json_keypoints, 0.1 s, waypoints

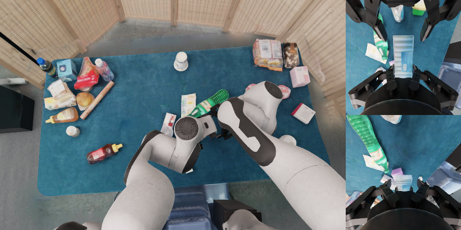R 422 -98 176, -18 39 -90, -92 -40 1, 80. L 388 -20 146, 10 -17 -98, -92 -40 -2, 50. Camera 239 75 1100, 24 0 -97, 2 -100 0
{"right": {"points": [443.7, -144.5, 284.0, 467.9, -77.9, 175.0, 376.4, -118.0, 176.0]}, "left": {"points": [376.7, 0.8, 263.8, 356.2, -33.9, 145.5, 420.1, -6.1, 146.8]}}

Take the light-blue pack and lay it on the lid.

{"right": {"points": [439.6, -136.9, 271.4, 464.8, -71.1, 162.2, 372.9, -110.5, 163.0]}, "left": {"points": [381.4, -5.7, 264.3, 376.4, -32.2, 146.5, 403.7, -20.3, 146.4]}}
